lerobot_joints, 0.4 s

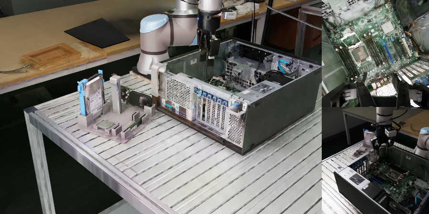R joints 55 -104 121 -110 -90 81, 385 -107 206, 0 -1 -100, 90 -43 1, 55. Camera 1197 -1065 694, -65 60 -47, 68 74 0
{"j1.pos": 55.2, "j2.pos": -103.7, "j3.pos": 121.4, "j4.pos": -110.3, "j5.pos": -89.9, "j6.pos": 81.0, "grip.pos": 62}

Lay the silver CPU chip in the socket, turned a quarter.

{"j1.pos": 47.2, "j2.pos": -101.3, "j3.pos": 119.5, "j4.pos": -110.6, "j5.pos": -89.9, "j6.pos": 80.4, "grip.pos": 61}
